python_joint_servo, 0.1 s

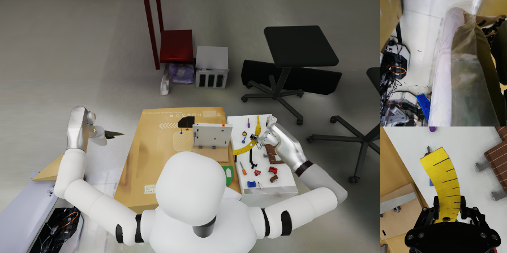R joints 53 65 -63 -99 19 54 34, 503 -344 121, 47 0 -88, -46 -85 -25, 30. L joints -83 58 88 -52 3 8 -84, 485 525 150, 2 8 -100, 20 -98 -7, 70. Camera -160 33 1250, 56 -1 -83, -4 -100 -1
right.servo_j([0.931, 1.133, -1.108, -1.721, 0.330, 0.948, 0.590])
right.gripper.move(0.030)
left.servo_j([-1.448, 1.009, 1.533, -0.912, 0.057, 0.143, -1.461])
left.gripper.move(0.070)

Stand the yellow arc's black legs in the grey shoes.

right.servo_j([0.803, 1.163, -1.031, -1.870, 0.403, 0.977, 0.391])
right.gripper.move(0.000)
